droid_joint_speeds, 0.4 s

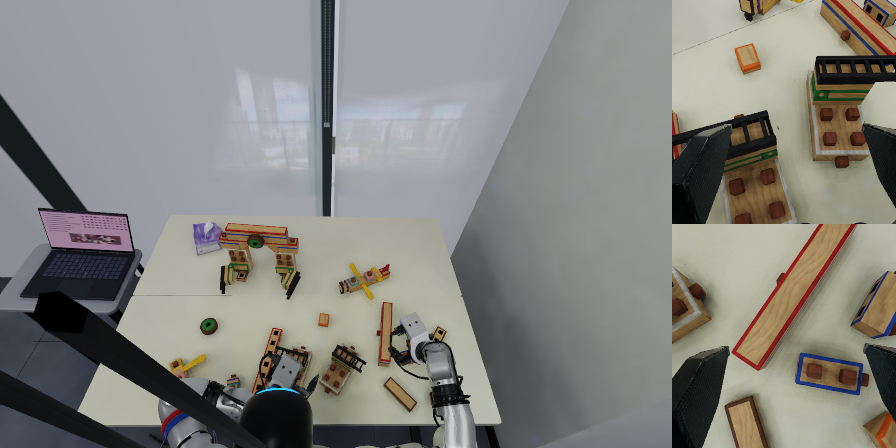R joints -28 -84 7 4 57 57 38, 303 -287 119, 54 27 -80, 41 -91 -4, 79. L joints -70 53 -67 -54 -106 18 76, 236 -14 140, 71 -49 -51, -57 -82 0, 79. Camera -62 -68 1000, 68 -4 -73, -3 -100 2

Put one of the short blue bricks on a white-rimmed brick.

[-0.16, 0.13, 0.16, 0.17, -0.11, 0.12, -0.10, 0.03, 0.00, 0.00, 0.00, 0.00, 0.00, 0.00, 0.00, 0.02]
